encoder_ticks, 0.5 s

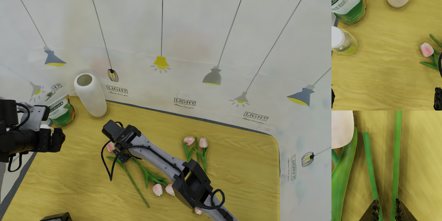R joints 56 151 139 -68 2 9, 303 142 21, 12 12 -98, 73 -69 0, 18. L joints 15 69 82 -76 7 12, 257 359 270, 46 0 -89, 1 -100 1, 94. Camera 25 -14 895, 50 1 -87, 7 -100 2
2689,3764,3625,1279,2068,2155,18,2217,2835,2982,1184,2131,2188,94

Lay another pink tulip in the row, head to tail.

2684,3791,3655,1278,2069,2156,10,2217,2835,2982,1184,2131,2188,94
